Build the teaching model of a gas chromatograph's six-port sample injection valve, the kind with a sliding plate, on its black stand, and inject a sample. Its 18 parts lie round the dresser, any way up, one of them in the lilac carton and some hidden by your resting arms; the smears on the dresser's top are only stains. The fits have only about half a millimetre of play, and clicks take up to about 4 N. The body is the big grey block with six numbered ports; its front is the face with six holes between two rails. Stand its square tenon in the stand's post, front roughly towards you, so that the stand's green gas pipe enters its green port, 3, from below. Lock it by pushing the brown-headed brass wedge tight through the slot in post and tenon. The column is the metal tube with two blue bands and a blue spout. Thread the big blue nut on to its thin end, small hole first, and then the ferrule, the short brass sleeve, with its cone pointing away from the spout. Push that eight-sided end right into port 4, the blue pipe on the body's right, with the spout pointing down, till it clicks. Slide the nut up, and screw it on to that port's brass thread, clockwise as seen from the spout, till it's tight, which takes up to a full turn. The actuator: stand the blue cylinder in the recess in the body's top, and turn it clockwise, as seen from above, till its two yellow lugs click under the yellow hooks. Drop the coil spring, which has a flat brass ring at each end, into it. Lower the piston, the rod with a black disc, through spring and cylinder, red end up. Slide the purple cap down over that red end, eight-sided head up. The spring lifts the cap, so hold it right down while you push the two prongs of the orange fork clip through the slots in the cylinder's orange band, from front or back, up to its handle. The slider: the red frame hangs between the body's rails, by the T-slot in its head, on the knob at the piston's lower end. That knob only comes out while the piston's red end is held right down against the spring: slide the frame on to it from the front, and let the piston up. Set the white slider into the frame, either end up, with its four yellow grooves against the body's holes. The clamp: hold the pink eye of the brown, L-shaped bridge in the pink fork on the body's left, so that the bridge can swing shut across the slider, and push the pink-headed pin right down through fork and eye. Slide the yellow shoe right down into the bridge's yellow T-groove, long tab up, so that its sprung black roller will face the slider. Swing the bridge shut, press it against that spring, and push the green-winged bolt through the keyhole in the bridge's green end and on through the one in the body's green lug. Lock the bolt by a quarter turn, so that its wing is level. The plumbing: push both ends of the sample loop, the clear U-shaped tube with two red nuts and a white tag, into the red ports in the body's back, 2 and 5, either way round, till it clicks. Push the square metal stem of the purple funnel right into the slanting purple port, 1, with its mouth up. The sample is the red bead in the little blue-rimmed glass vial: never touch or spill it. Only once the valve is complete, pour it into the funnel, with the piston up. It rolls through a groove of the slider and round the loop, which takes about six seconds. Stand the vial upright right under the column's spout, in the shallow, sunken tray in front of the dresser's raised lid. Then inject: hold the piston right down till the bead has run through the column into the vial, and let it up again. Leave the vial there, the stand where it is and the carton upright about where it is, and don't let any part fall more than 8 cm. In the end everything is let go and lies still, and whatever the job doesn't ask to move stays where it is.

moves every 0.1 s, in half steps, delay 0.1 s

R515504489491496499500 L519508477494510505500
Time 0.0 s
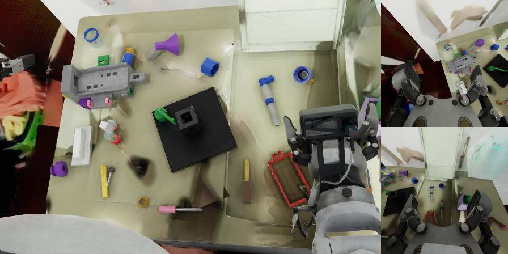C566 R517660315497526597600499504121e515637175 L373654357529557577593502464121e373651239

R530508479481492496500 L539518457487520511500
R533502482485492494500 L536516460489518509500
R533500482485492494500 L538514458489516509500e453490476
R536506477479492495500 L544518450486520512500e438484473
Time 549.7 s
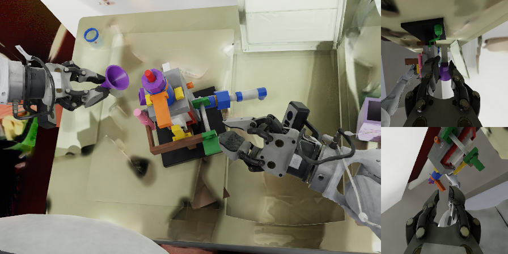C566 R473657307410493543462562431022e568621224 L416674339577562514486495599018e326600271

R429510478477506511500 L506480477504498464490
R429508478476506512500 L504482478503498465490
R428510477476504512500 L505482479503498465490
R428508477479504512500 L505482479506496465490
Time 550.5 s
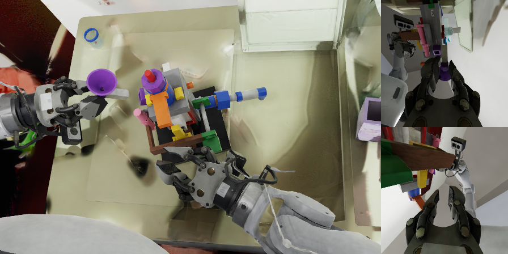C566 R446663300415497553449531420022e558634222 L421662331597512519481495598018e325606266

R453504486484504508500 L506492485502498480490e508530489
R464502489488504506500 L507486487503498475490
R468502489491502506500 L506484485503498472490
R476502492492502504500 L505490486502498477490
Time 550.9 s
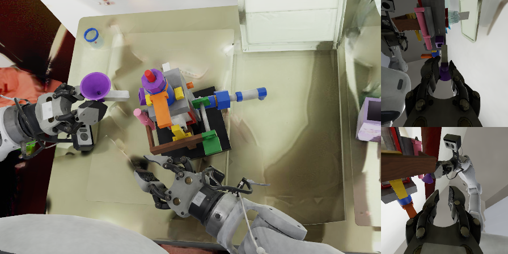C566 R437664297417498556445520419022e553639221 L422659327598492520480496598018e327611264

R488502496 L509496491502500484490
R497500498 L512502497501500488490
L514502498501500491490
L514502498501500491490
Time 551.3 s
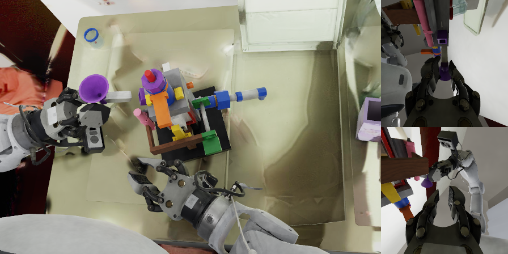C566 R435664296417499556444518419022e551641221 L424657326596481520479497598018e330616265

L514500498500498490490
L512502497500498493490
L506502499
hold
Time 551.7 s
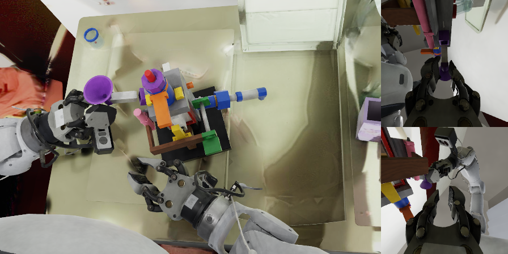C566 R435664296418499557444517419022e551641221 L427657325595475521478498598018e332619265

hold
hold
L502506501
L504508501
L507508500
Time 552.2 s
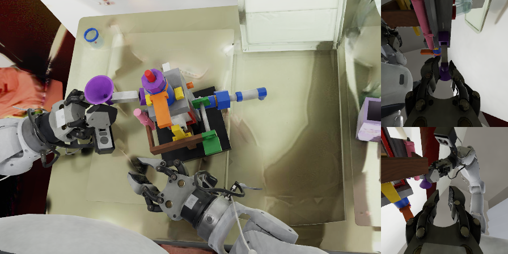C566 R435664296418499557444517419022e551641221 L427658325595475521478498598018e333619265

L507506500
L509506501
L512508501
L509506501
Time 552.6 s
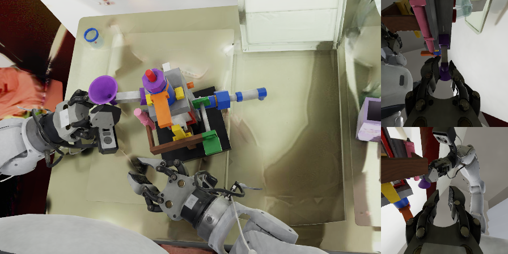C566 R435664296418499557444517419022e551641221 L428659325594475521478498598018e334620266

L504504501
hold
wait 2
L506504502
L510506503
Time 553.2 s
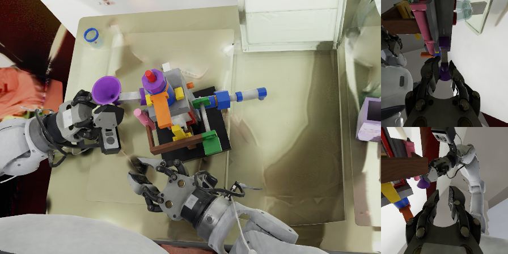C566 R435664296418499557444517419022e551641221 L429659326595475521478498598018e334621266

L509504501
L509504501
L510504503
L508504503
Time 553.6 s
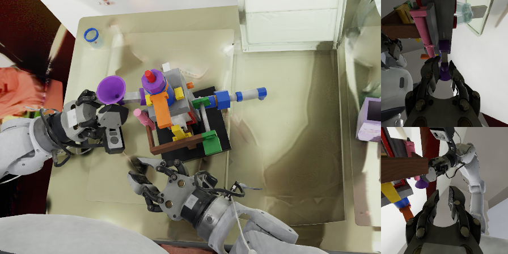C566 R435664296418499557444517419022e551641221 L431660326595475521478498598018e336622267

L503502502
hold
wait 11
L503502500500500500514
L503502500500500500512
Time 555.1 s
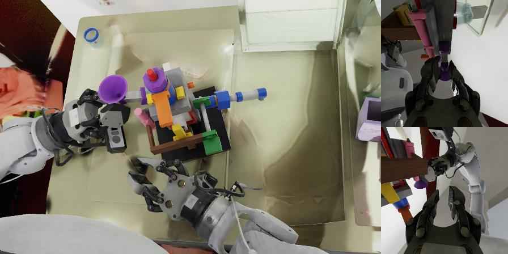C566 R435664296418499557444517419022e551641221 L432660326594475521478498598019e336623267

L502502501499500502509
hold
hold
hold
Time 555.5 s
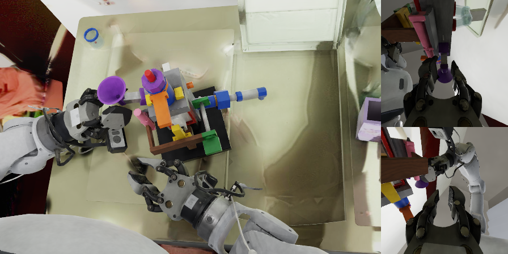C566 R435664296418499557444517419022e551641221 L432661327595476521478498597028e336623267

hold
L498498499
L498496499501500498500
L485500497
L475506494
L472512494
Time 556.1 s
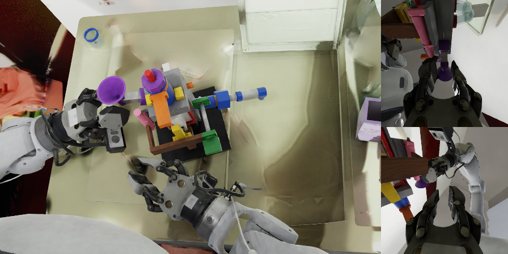C566 R435664296418499557444517419022e551641221 L431660326594474521478497598028e336622267

L477510494
L481508496
L482508497
L485508497
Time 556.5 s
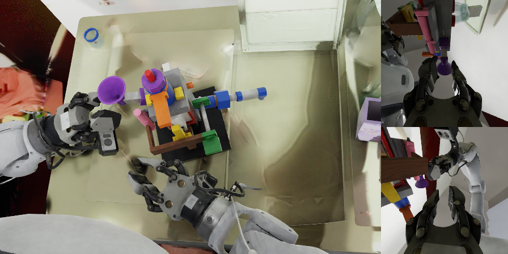C566 R435664296418499557444517419022e551641221 L426661325594474521478497597028e335622266

L485508497
L485506497
L490504497
L495504496
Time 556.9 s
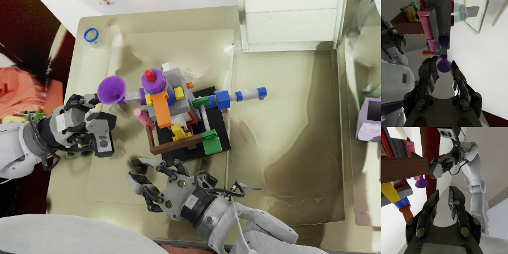C566 R435664296418499557444517419022e551641221 L424662325594474521478497597028e334621266

L498504499
hold
hold
hold
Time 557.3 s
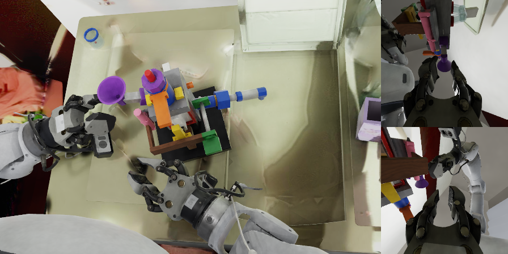C566 R435664296418499557444517419022e551641221 L424662325594475521478497597028e334621265

hold
R504510501506500492479 L493510510508502513533
R509518504510502483479 L488518521518502526533
R513522507511504478490 L482516532524500532521
R511520505512504479500 L484516533524500532505
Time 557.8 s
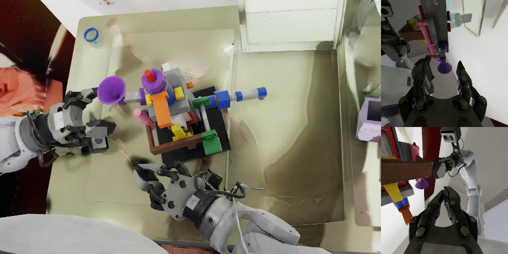C566 R436667297418503558445525421000e552640221 L422665327597485518480487597058e333619267

R512518504512504479500 L485514531524502532500
R512520504512504479500 L486514529524502532500
R512518504512504479500 L485512531524502532500
R511520505512504479500 L486512529524502532500
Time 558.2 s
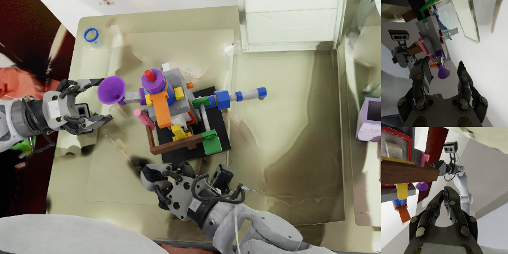C566 R439671298421510561447541425000e553639221 L419670332599506516487467594061e331614268

R511520505512502479500 L485512531525502530500
R511520505512502479500 L484514528523502529500
R513520507512504479500 L486516529522502531500
R512520504511504478500 L486514529524502532500
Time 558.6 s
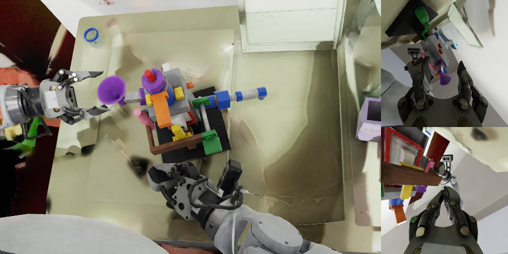C566 R441675299425516564453555431000e554638221 L416674338595526517498451587061e329610270

R512520504511504478500 L486512529524502532500e494492495
R511518505512504479500 L486514527522502531500e495494496
R511520505511504481500 L487512528523502529500
R511520505511504481500 L486514529522502531500
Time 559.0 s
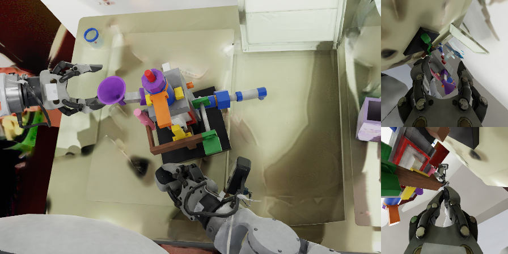C566 R444680300430522568460567437000e554638222 L413678344587545521513438578061e328608270

R511520505512504479500 L486512529522502531500
R509520504512502479500 L487514528522502531500
R509520504512502479500 L487514528522504531500
R511522505511504478500 L488514526522504531500
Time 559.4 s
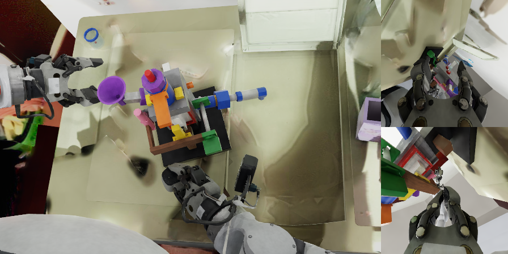C566 R446684301435526572470578445000e553639222 L409682350575560528530432567061e328606271

R509522504510504480500 L487514528525502530500
R509520504511504481500 L491514526523502529500
R509522504512504479500 L491514526522504531500
R509524504511504478500 L491514526522504531500
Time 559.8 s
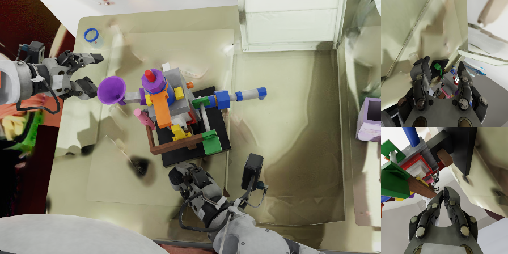C566 R449688302442529576481586453000e552640222 L405686356560570539547430554061e328605272

R508522503511502478500 L491514526522502531500e509514504
R510520503512502479500 L490516525522502531500e511518505
R510522503511504481500 L492514524522504528500
R509524504510504480500 L491516526521504530500
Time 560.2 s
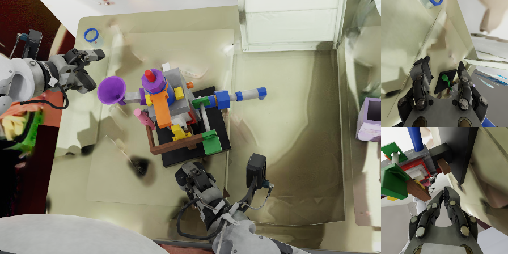C566 R451692303449530580494592461000e550641222 L402690362543575550564436542061e330607274

R508524503511504478500 L490516527522502531500
R509522504512504479500 L490516527522502531500
R504520515510502483500 L488518526522502531500
R502516528506502485500 L488516526522504531500
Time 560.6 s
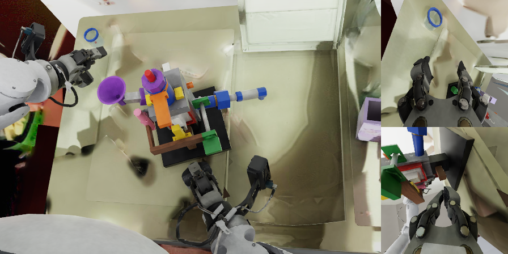C566 R454696304456531584507595469000e548643222 L399693368526574562578446531061e334610277

R501508530505502489500 L488518526521504530500
R500504524506502492500 L487518528522502531500
R499504514504502495500 L486518527522502531500
R500500507 L487518525522502531500
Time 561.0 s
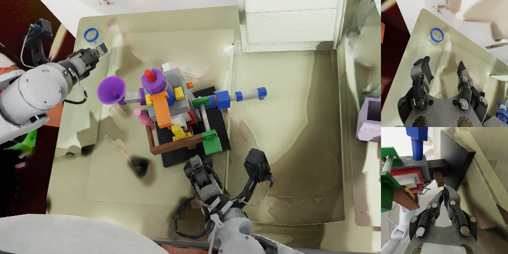C566 R454699309459531586513595472000e545645224 L396696374511567573590462522061e339614280

L484520525521502532500e534534505
L488522523519502531500e536536504
L489520522517500527500
L490516520515502523500
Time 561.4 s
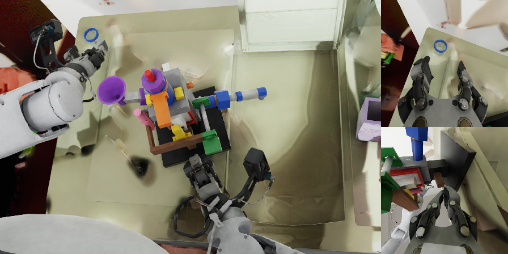C566 R454699309460531586513595472000e545645224 L393700379498556583597480516061e345619281

L491514516513502519500
L493510507507500510500
L496508505506500509500
L493506510509500511500
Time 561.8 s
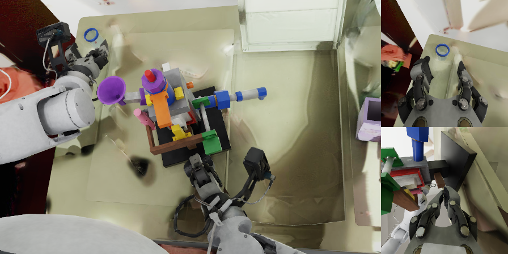C566 R454699309460531586513595472000e545645224 L391702382492549587599491514061e351623283

L495508511511500513500
L493510510508500513500
L494508508508502513500
L496504505504502508500
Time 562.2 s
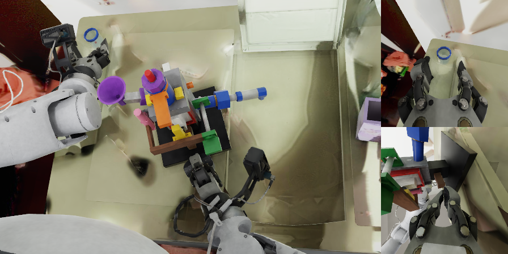C566 R454698309460531586513595472000e545645224 L390703384488542590599499513061e354625283

L500504500
hold
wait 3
L498506513
L495510524
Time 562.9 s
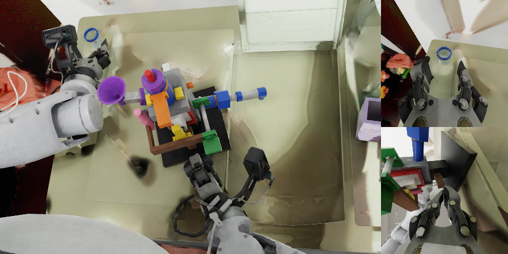C566 R454699309460531586513595472000e545645224 L390704385488541590599501513061e356626284

L496508526
L497504515
L499504512503502500500
L499506512
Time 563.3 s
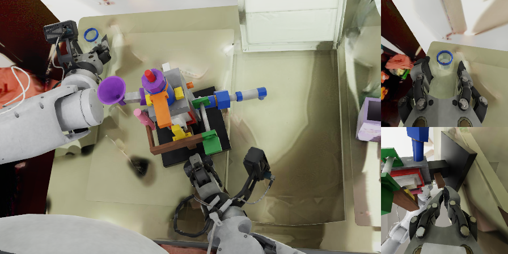C566 R454699309460531586513595472000e545645224 L389705389488541591599501513061e359626285

L498506513
L498506513
L499504514
L498504513
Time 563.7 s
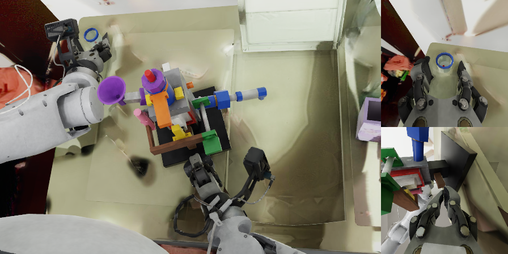C566 R454699309460531586513595472000e545645224 L389707391489540591599501512061e362627286

L500502507
hold
hold
hold
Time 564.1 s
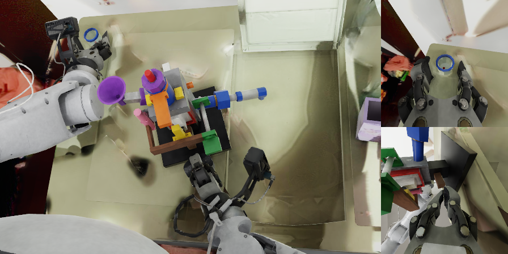C566 R454699309460531586513595472000e545645224 L388707393488540591599501512061e364627286

L502500501500502500460
L502500501500502500460
L500500500500500500460
L498500499500500500461
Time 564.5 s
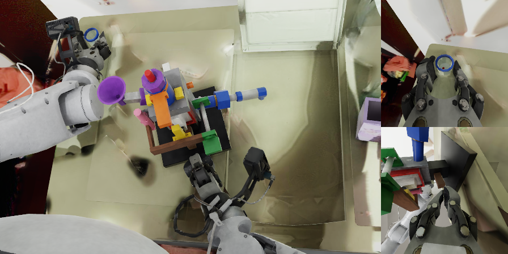C566 R454699309460531586513595472000e545645224 L389707393489540591599501511039e364627286

L498500499500500500461
L500500500500500500462
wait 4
R497502508
R498502513497498500500
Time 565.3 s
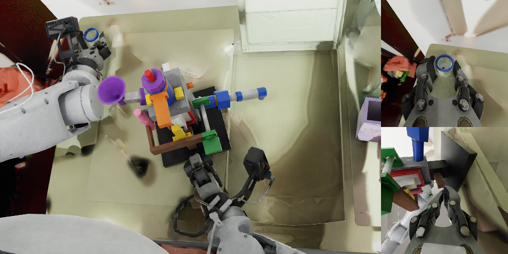C566 R454699309460531586514595472000e545645224 L389707393489540591599501511039e364627286

R497500515
R498498516497500500500
R499498509
R497496510
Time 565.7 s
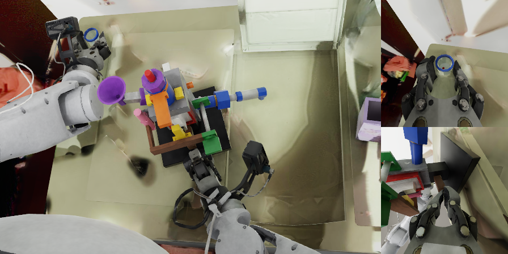C566 R453699312459533585514595471000e544645226 L389707393489540591599501511039e364627286

R495494511
R497494508
R499494504
R499494504
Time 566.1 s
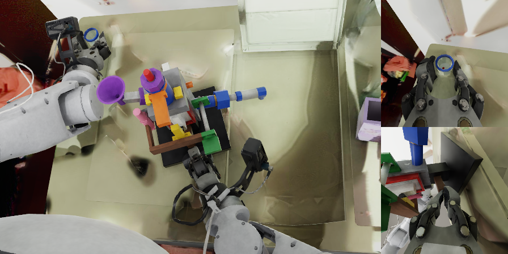C566 R453699313459533585514594470000e544645226 L389707393489540591599501511039e362627286

R499496504
R499496504
R499494504
R499494504
R499496504
R499496504
R499494504
R499494504
R499496504
R499496504
R499494504
R501496491 L502470497499504502490
R505498479 L505440494500508503490
R506502472 L504432498502510501490
R505506469 L511454488499522504490
R504504474 L518466478499534509490
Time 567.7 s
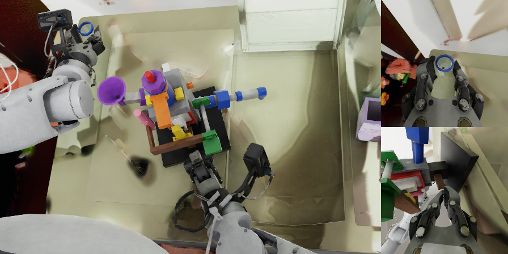C566 R454698310459532585514595471000e545645224 L390698391495540592600503504039e354621287

R503504482 L514472473499536512490
R501502491 L517470473500536510490
L517470473499536509490
L516470475497536510490
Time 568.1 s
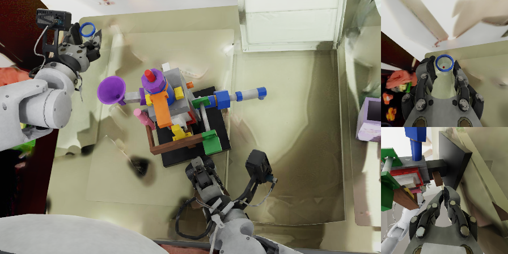C566 R455699308459533585514595470000e546644223 L395692386516541590597509478039e344612286

L516468475499536512490e462466485
L516468475500536510490e466470483
L513470475499534509490
L515470476500536510490
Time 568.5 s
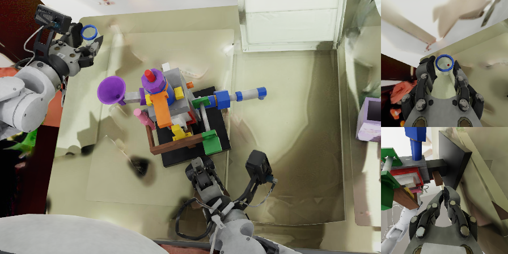C566 R455699307459533585514595470000e546644223 L399686380537545582586516452039e337605283

L518468476500536510490
L513470475500534510490
L515468476500536510490
L515470476499536512490
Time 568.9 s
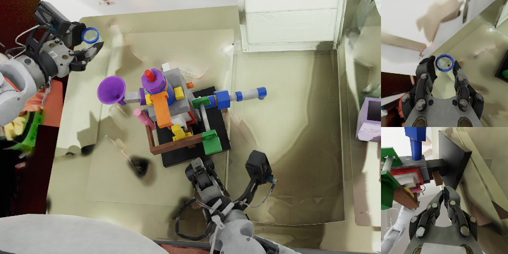C566 R455699307459533585514595470000e546644223 L403681374554548569569521431039e333598282

L515468479500536510490
L516466477500536510490
L512468479500534510490e494486495
L512468479500534510490e495488496
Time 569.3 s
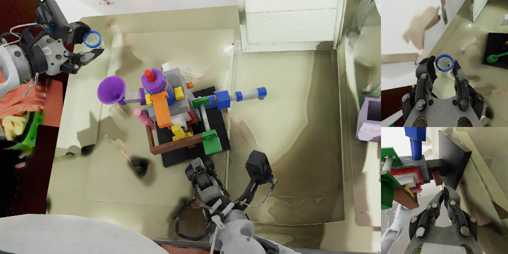C566 R455699307459533585514595470000e546644223 L408675367567554551545524414039e331593282

L514468481501534508490
L514468481501534508490
L516468482500534510490
L517468480500536510490
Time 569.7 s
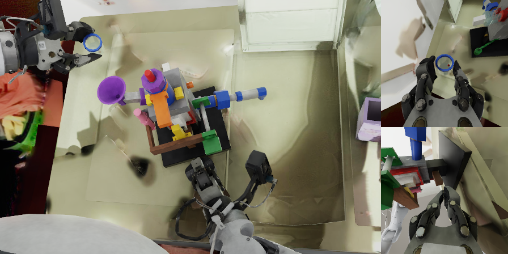C566 R455699307459533585514595470000e546644223 L411670361574559531519525405039e332590283

L518466478501536508490
L517468480500534510490
L518470478500536510490
L518468478501536508490
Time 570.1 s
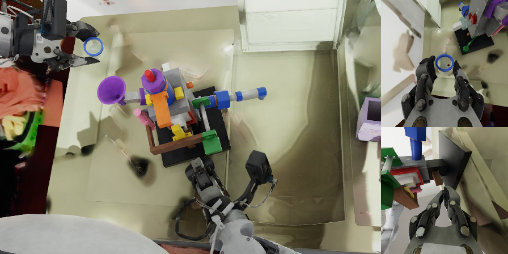C566 R455699307459533585514595470000e546644223 L415664355575565510491525404039e335586287

L516470477500534510490
L518470478500536510490
L520468480500536510490
L518470478500536510490
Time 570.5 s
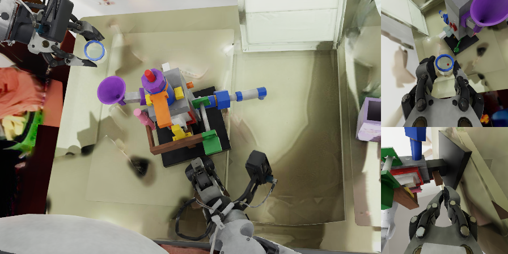C566 R455699307459533585514595470000e546644223 L418659349570570489464522410039e340582292

L518470478499536509490e545456533
L516472477499536509490e553448533
L511474481502534511490
L511478485501528508490
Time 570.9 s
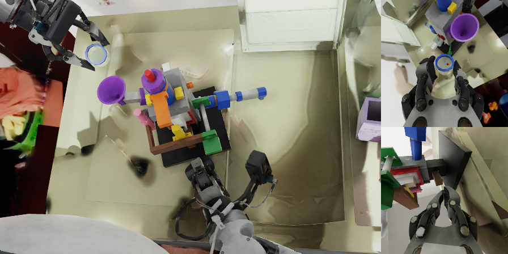C566 R455699307459533585514595470000e546644223 L422653343560574471440518422039e349575299

L509482487500522507490
L505490494501510506490e530466509
L505490496500508503490e531462508
L499492494501512506490
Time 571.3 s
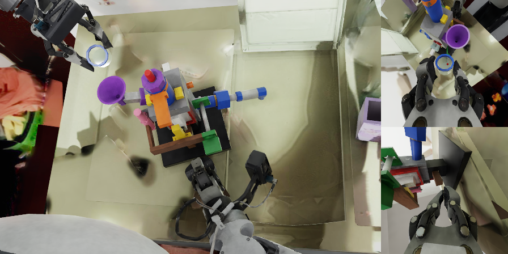C566 R455699307459533585514595470000e546644223 L424650341553576463429516431039e356569301

L503492492501514506490
L505490494500512503490
L505490494500512503490e535472506
L504490495500510503490e538470505
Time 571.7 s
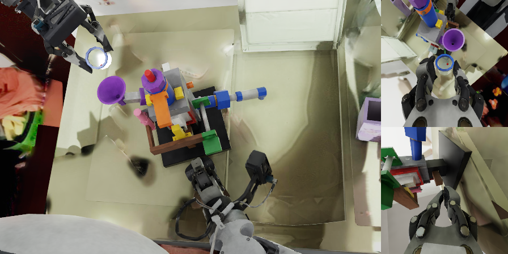C566 R455699307459533585514595470000e546644223 L425648338548577458423514438039e361566303

L498494499500506503490
hold
hold
hold
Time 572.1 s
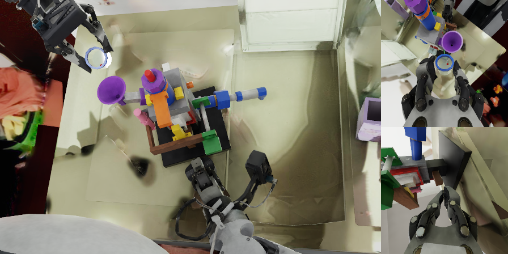C566 R455699307459533585514595470000e546644223 L425647338545578456420513441039e365562303

hold
L497500500514500508490
L494502498529500514490
L501492491533500512490
L507488487533502512490e481440469
L509488484534502515490e495434469
